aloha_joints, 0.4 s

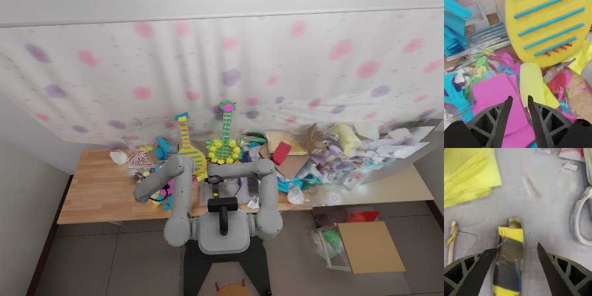R joints -8 -77 -19 -95 158 8 -72, 361 37 54, 14 -3 -99, 8 -100 4, 52. L joints 161 95 -34 -119 165 -51 -76, 360 372 160, 57 -24 -79, -38 -92 1, 24. Camera -110 0 1374, 49 -1 -87, -5 -100 -2
[2.817, 1.657, -0.597, -2.082, 2.872, -0.884, -1.335, 0.29, -0.146, -1.338, -0.327, -1.651, 2.757, 0.142, -1.252, 0.63]

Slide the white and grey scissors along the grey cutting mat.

[2.817, 1.657, -0.597, -2.082, 2.872, -0.884, -1.335, 0.29, -0.093, -1.089, -0.401, -1.589, 2.455, 0.520, -0.893, 0.63]
